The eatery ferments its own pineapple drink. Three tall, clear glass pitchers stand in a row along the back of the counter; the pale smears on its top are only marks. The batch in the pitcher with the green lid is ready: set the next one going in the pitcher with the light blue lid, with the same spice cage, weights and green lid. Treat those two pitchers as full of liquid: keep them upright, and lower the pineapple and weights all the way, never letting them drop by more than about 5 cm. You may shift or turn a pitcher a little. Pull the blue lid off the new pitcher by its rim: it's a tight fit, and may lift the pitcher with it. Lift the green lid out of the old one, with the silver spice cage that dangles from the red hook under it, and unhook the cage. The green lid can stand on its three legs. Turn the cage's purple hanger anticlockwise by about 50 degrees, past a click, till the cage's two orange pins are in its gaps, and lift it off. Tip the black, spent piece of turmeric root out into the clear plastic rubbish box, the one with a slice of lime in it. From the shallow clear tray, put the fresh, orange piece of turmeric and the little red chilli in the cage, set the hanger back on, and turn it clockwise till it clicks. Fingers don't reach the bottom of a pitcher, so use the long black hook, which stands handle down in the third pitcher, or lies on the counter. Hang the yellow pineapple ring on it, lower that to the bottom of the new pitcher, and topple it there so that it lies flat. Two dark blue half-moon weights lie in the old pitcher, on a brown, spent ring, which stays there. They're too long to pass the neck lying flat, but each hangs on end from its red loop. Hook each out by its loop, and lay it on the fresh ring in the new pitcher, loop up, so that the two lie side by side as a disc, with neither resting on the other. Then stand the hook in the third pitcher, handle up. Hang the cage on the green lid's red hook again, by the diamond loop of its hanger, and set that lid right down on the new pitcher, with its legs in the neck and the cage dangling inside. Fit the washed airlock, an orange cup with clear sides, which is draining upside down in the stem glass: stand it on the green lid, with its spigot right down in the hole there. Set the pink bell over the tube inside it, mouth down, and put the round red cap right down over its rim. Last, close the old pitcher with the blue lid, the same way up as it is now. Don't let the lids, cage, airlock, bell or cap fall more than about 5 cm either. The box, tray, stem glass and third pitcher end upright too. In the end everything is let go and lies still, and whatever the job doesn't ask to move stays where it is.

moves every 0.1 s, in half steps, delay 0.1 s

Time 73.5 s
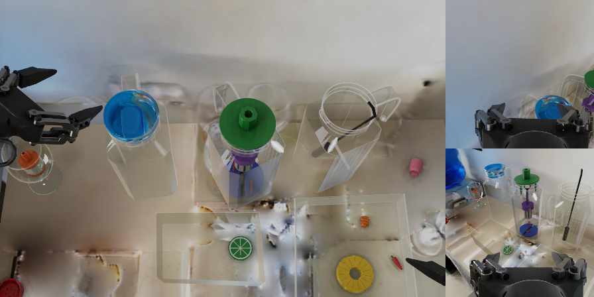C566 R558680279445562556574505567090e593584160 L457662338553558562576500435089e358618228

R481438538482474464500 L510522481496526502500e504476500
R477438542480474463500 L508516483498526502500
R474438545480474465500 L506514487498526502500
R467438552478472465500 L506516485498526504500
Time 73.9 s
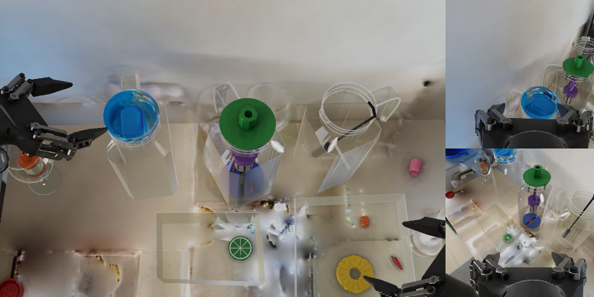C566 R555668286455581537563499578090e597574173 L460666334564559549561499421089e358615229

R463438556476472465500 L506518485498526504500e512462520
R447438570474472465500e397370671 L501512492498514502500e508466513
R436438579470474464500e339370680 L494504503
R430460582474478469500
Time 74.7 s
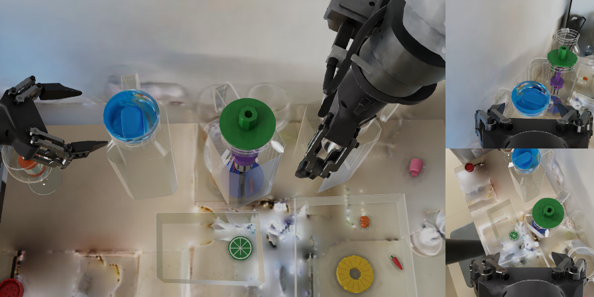C566 R528649314476597501537508593090e570547229 L461668331569561538549499413089e360610232

R393548552509498529500 Le506476501
R396556542512500536500
R395562532515498540500
R398568526517500542500
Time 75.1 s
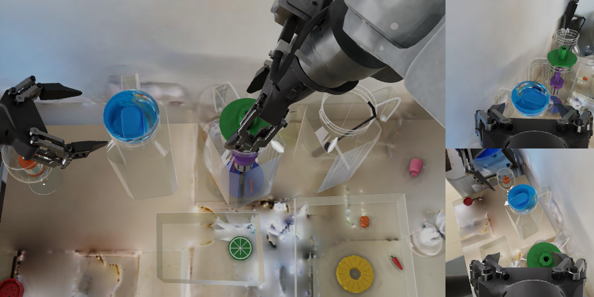C566 R507658326455589510534506594090e572550243 L461668331569561538549499413089e361607232

R399572522517500542500
R399576518517500542500e542562600 Le506482501
R399578518519500545500e526574616 Le506478501
R441554501507498525500
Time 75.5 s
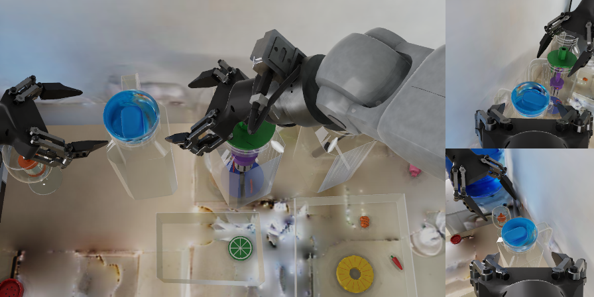C566 R485670334430567525533499595090e580558257 L461668331569561538549499413089e361606232

R486534486495500505500
R496502498
hold
hold
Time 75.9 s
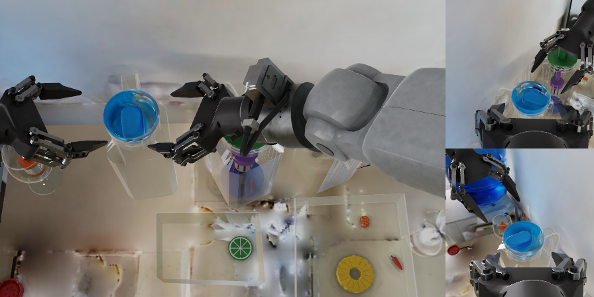C566 R481676334426562525533500595090e580564266 L461668331569561538550499413089e362604232

hold
R477516505 L521516511
R456532511 L544534523
R450542510 L550544522
R454542511 L546542520
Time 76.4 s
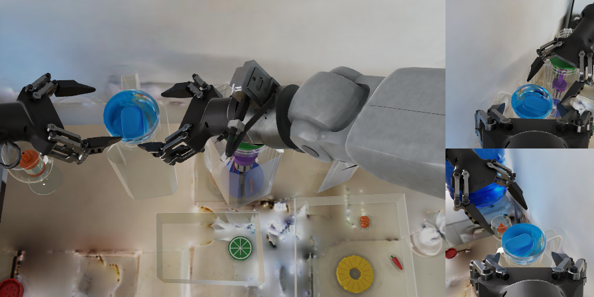C566 R476679335425561526533500594090e577566270 L467672334569561539550499413089e364601238

R463534510 L536534516
R471526507e492526531 L527528511
R483514504500498500477e504518519 L513514508498500500479
R494504501500498500477 L506506501498502500479
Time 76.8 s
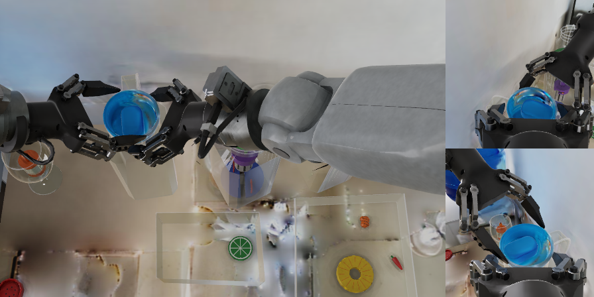C566 R469685337426562525533501595087e572570277 L473678338569561539550499413087e368598247

R500500502500500500483 L502500500500502500485
R498498500500500500491 L502502500500500500487
R498498498500500500491 L502502498500500500487
R498498498500500500491 L502502498500500500488
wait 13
L500494500
L500488500
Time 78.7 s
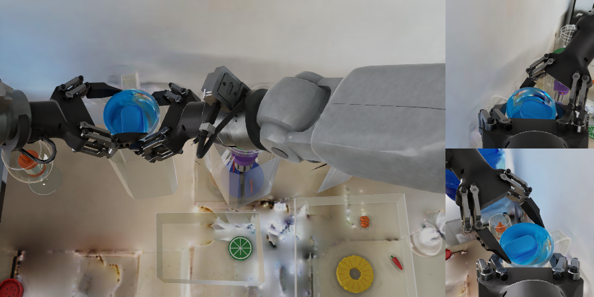C566 R469685337426562525533500594076e573570278 L473678338569561538550498413082e369598248

L502482500
L502474500
L504462502
R503502504 L508452503
